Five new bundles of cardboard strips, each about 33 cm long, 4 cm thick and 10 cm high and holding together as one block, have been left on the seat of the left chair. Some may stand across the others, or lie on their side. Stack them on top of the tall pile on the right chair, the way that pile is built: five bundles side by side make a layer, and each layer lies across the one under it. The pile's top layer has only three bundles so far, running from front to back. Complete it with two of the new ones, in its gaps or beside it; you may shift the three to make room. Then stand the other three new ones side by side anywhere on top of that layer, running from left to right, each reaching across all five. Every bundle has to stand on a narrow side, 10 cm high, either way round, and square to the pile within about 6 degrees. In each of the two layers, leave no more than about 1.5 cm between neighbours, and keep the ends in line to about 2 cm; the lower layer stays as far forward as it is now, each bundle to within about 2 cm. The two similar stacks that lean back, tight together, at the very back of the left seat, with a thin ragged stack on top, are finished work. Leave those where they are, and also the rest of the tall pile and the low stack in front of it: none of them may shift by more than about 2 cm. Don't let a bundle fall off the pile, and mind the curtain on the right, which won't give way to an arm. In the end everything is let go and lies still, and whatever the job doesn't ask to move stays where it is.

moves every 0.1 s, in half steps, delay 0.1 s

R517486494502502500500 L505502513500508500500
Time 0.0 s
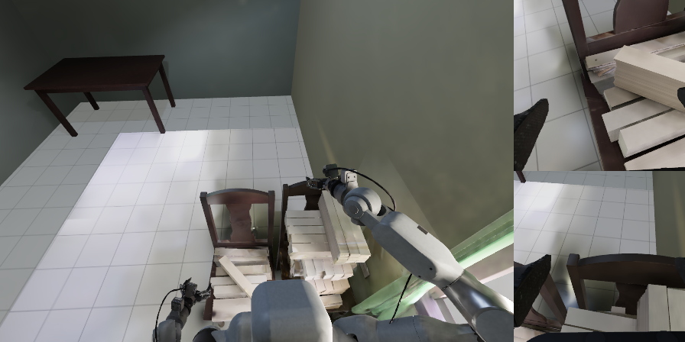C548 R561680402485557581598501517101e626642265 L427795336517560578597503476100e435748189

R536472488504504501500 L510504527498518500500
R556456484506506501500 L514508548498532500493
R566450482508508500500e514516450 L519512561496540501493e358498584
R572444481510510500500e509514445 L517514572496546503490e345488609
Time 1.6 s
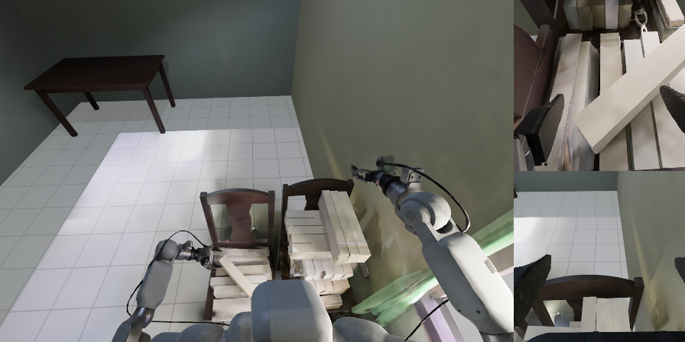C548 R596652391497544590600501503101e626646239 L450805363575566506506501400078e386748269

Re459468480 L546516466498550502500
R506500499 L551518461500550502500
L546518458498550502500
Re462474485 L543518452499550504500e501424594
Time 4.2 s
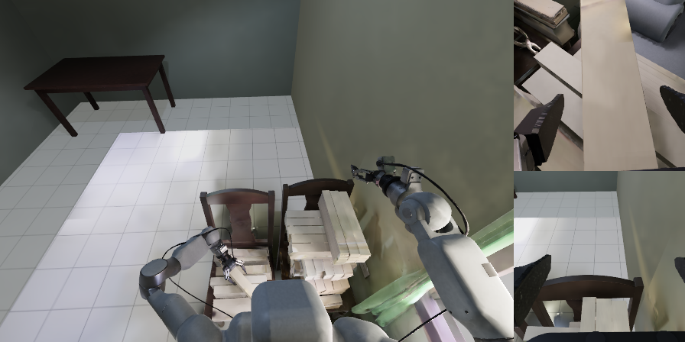C548 R597652391497544590600501503101e612637234 L473828342550571450429501430078e396729314

L497514496498500502460
L498504498500500500460
L498502498500500500460
L497502496498500500462
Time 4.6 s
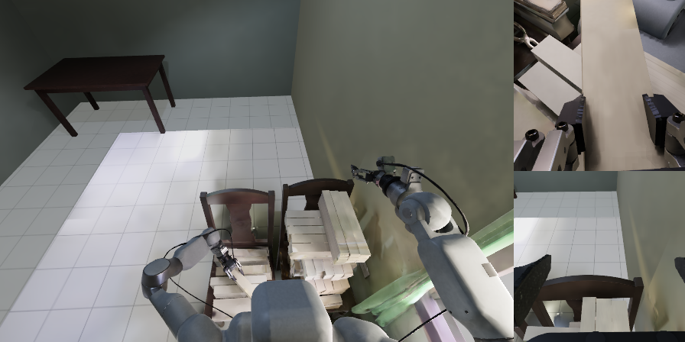C548 R597652391497544590600501503101e612637234 L473831342550571450429501430037e398730315

L497502496498500500464
L497502496500500502464
L497502496500500502464
L496480499
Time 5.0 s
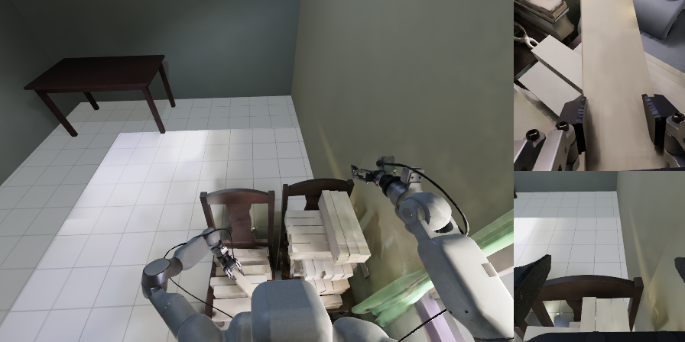C548 R597652391497544590600501503101e612637234 L473831342550571450429501429037e397730314

L496456503
L489414506
L488382513503496493490
L468370504503492495490
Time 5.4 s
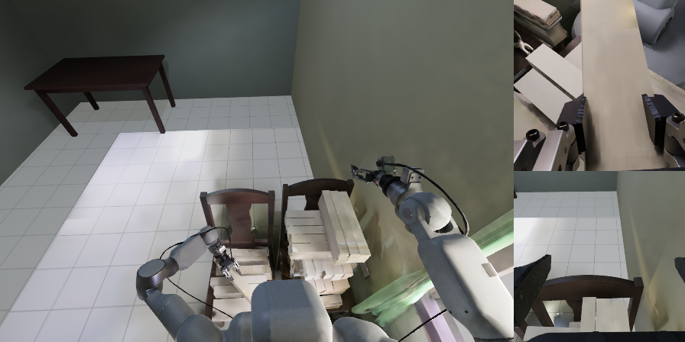C548 R597652391497544590600501503101e612637234 L469821340549571449429498430037e393725311

L456368497503492495490e448424443
L460364496503490495490e453416442
L465364499504486497490
L479362506504480497490
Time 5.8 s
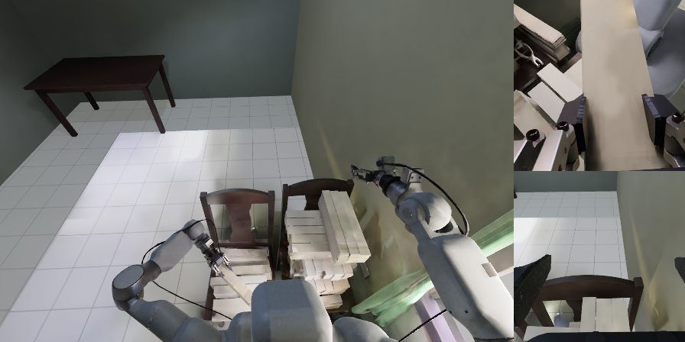C548 R597652391497544590600501503101e612637234 L460797338553570452434498425037e384711301

L488358513504476497490
L510358527503470495490e482426444
L523362534503466495490e482460442
L548368543503460493490
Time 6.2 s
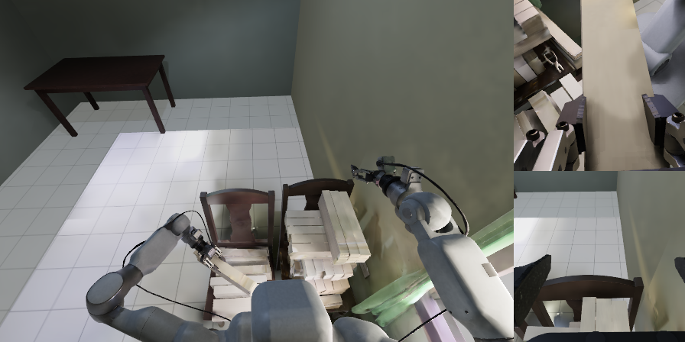C548 R597652391497544590600501503101e612637234 L458771340562569462450498414037e379695290

L563372550505456493490
L577380558505456493490
L583388558505456495490
L588396560505454495490
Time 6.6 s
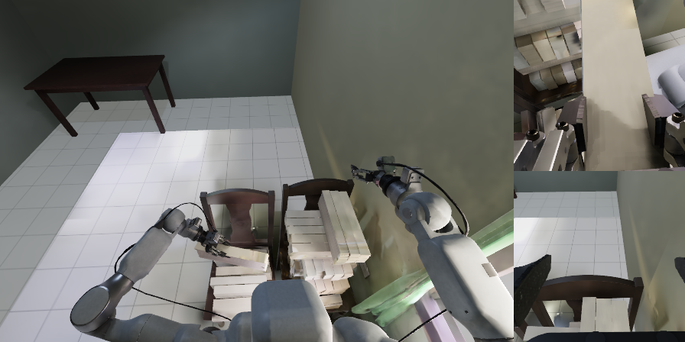C548 R597652391497544590600501503101e612637234 L470749351573567484481497402037e377692282

L590396559507454493490
L591396557507456494490
L591398555507456496490
L594406550507456496490e512480530
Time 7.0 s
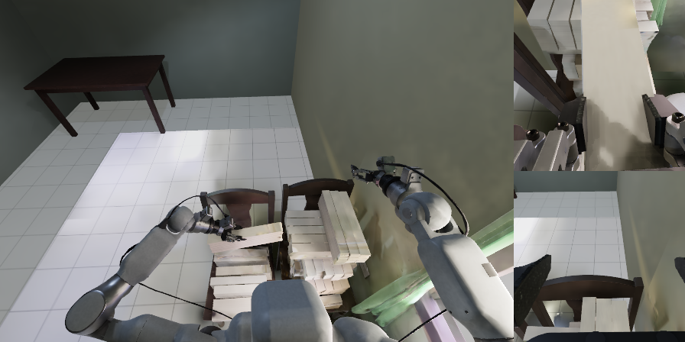C548 R597652391497544590600501503101e612637234 L487731364575565512517497402037e378688282

L593416544506454499490e523442530
L595434536506454499490
L590448532507454503490
L587470527503454505490e566394552
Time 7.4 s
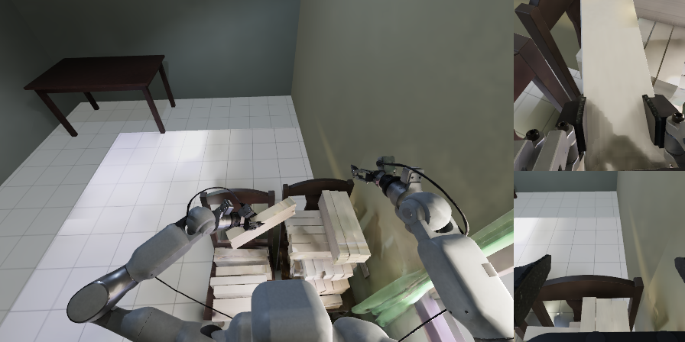C548 R597652391497544590600501503101e612637234 L505719374567564538551497414037e383677289

L592474522503454505490e590378561
L589488516506454507490
L586504513503452505490
L588520502499454506490
